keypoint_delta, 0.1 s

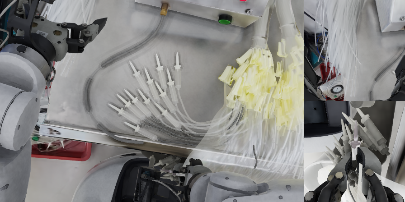R 73 780 -136, -20 98 4, 16 -1 99, 7. L -143 599 185, 24 62 75, 95 1 -31, 121. Camera 754, 0 100 4, 100 0 0

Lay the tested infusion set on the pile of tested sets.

R499499500498500485503500515
